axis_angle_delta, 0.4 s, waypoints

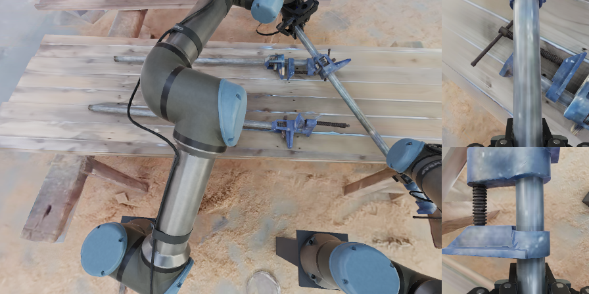R 274 -555 46, -3 -1 -100, -57 82 1, 26. L 784 -214 156, 11 -41 -91, -46 79 -41, 26. Camera 67 -1 758, 36 7 -93, 8 -100 -4

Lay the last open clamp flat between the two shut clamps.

right position: 2.3 1.2 8.0; rotation: -0.51 0.70 0.50 11.2; gripper: 0.0
left position: -0.6 7.0 -2.2; rotation: -0.52 0.69 0.50 11.1; gripper: 0.0
